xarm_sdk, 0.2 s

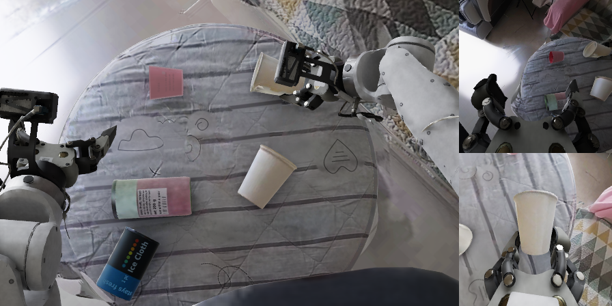R 560 -121 26, 29 65 -70, 94 -34 7, 61. L 454 236 224, 79 -14 -59, -18 -98 -2, 121. Camera 192 28 1028, 24 -2 -97, -10 -99 0
right.set_servo_cartesian([560.0, -121.1, 26.4, 174.3, -45.1, 74.4])
right.set_gripper_position(428)
left.set_servo_cartesian([454.5, 236.4, 223.8, -178.5, -53.7, -11.6])
left.set_gripper_position(850)

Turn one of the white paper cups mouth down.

right.set_servo_cartesian([560.3, -120.6, 26.5, 174.3, -45.1, 74.4])
right.set_gripper_position(284)
